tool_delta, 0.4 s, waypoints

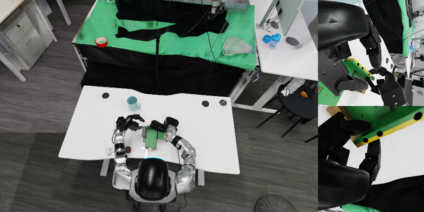R 56 1159 518, -33 94 1, 8 2 100, 14, tips -8 74 129, -7 98 127, -48 45 63. L -86 1058 494, 97 7 -22, -23 8 -97, 31, tips 5 -69 132, 6 -104 130, -40 -46 63. Camera 1255, 1 86 51, 100 -2 0

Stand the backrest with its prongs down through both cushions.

R497498509501499500486i500500500 L500500500500500500506t500500500i500501500
